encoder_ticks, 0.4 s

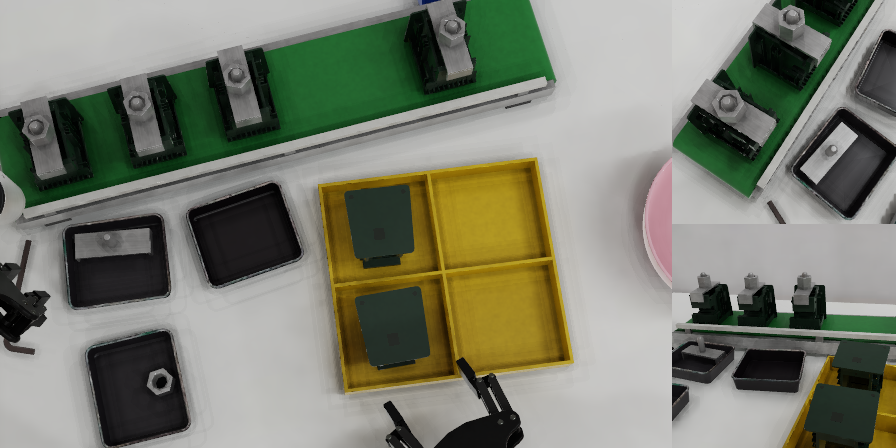R joints -20 114 -175 -76 -97 52 120, 223 -59 60, 84 27 -47, 30 -95 0, 61. L joints -49 -66 151 78 -95 -47 23, 372 238 118, 14 -20 -97, -82 -57 0, 25. Camera 166 35 950, 23 -5 -97, -22 -97 0
1825,3339,59,1189,942,2638,3413,61,1486,1296,3769,2934,963,1511,2315,25

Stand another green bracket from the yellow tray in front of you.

1796,3380,78,1249,877,2626,3446,62,1486,1296,3769,2934,963,1511,2315,24
